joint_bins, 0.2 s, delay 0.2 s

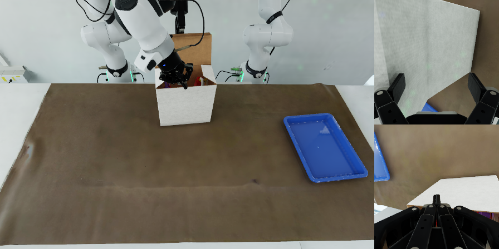R joints 17 -3 12 -104 26 110 28, 462 -28 306, -5 43 -90, -10 -90 -43, 0. L joints -7 -52 -62 -125 -5 118 23, 209 -43 311, 69 5 -72, -71 -9 -69, 87. Camera 1041 -46 876, -58 3 -82, 2 100 2

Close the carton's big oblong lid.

128 128 128 128 128 129 126 0 137 135 126 125 131 140 131 255
